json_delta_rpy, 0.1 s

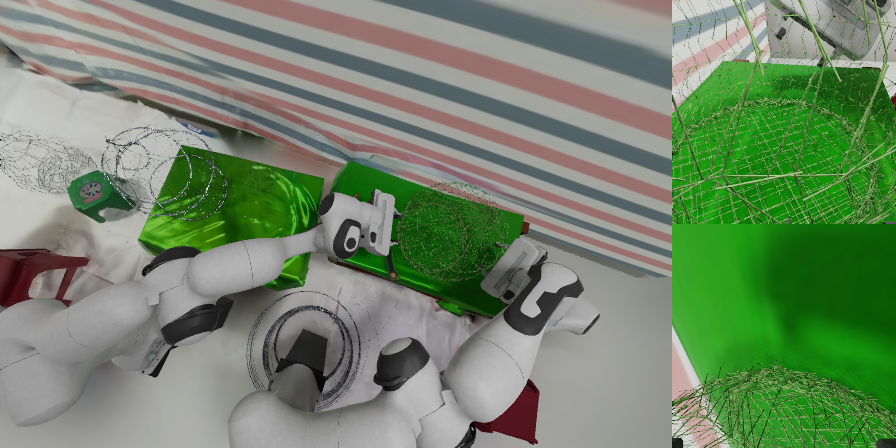R 633 -732 90, 48 53 -70, -86 11 -50, 78. L 603 -398 119, 17 -80 -57, -98 -20 -1, 77. Camera 384 -265 900, 20 7 -98, 36 -93 0

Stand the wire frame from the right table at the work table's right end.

{"right": {"position": {"x": -0.1, "y": -0.1, "z": 8.6}}, "left": {"position": {"x": 0.2, "y": -0.1, "z": 11.3}, "grip": 1.00}}
